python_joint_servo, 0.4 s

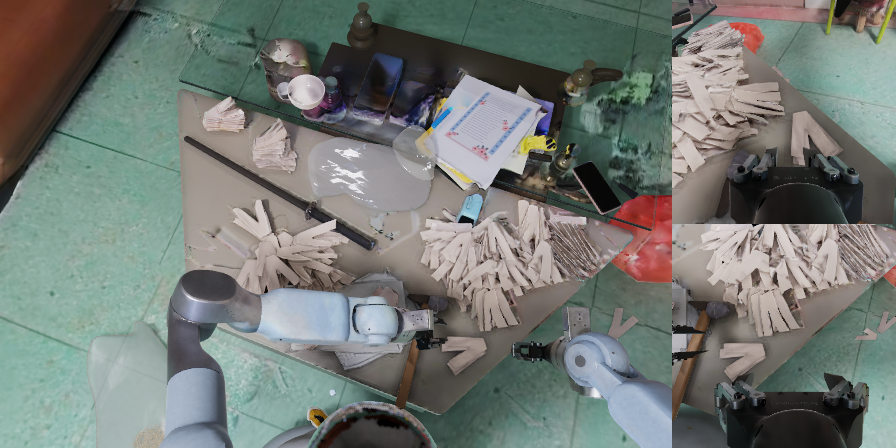R joints -8 -10 -50 126 115 -39 34, 310 -396 199, 25 0 -97, 0 -100 0, 92. L joints -6 -77 79 -89 -57 27 -3, 369 -225 88, 13 -63 -77, -99 -5 -12, 35. Camera 44 35 1409, 42 1 -91, 3 -100 0
right.servo_j([-0.131, -0.171, -0.876, 2.191, 2.015, -0.685, 0.601])
right.gripper.move(0.092)
left.servo_j([-0.101, -1.338, 1.380, -1.550, -0.994, 0.474, -0.044])
left.gripper.move(0.035)

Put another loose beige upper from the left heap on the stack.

left.servo_j([-0.093, -1.162, 1.299, -1.718, -1.096, 0.517, -0.140])
left.gripper.move(0.036)
